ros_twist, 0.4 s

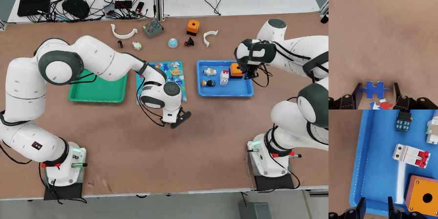R 370 -449 152, 0 0 -100, 99 14 0, 36. L 182 -32 12, 0 0 -100, -56 83 0, 49. Camera -233 9 1076, 41 0 -91, -4 -100 -1

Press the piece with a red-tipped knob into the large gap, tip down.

right_twist: {linear: {x: 0.000, y: 0.000, z: 0.000}, angular: {x: 0.00, y: 0.00, z: 0.00}}
right_gripper: {position: 0.036}
left_twist: {linear: {x: 0.000, y: -0.001, z: -0.002}, angular: {x: 0.00, y: 0.00, z: 0.00}}
left_gripper: {position: 0.049}
